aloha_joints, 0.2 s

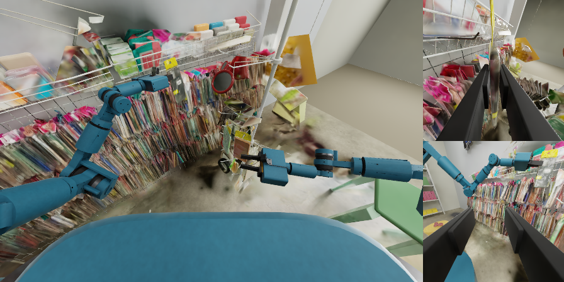R joints 155 -41 -12 105 -149 -28 31, 375 -129 770, 20 98 -1, 98 -20 -1, 39. L joints -129 -82 121 -96 -23 44 -16, 765 207 930, 81 -56 -17, -53 -83 19, 10. Torso joints 37. Base. Camera 63 2 1268, 65 0 -76, -1 -100 0
[-2.251, -1.439, 2.106, -1.671, -0.410, 0.774, -0.281, 0.14, 2.708, -0.723, -0.216, 1.826, -2.603, -0.492, 0.533, 0.54, 0.037, 0.000, 0.000, 0.000]

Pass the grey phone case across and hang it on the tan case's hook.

[-2.244, -1.437, 2.106, -1.688, -0.409, 0.782, -0.285, 0.00, 2.708, -0.723, -0.216, 1.826, -2.603, -0.492, 0.533, 0.55, 0.037, 0.000, 0.000, 0.000]
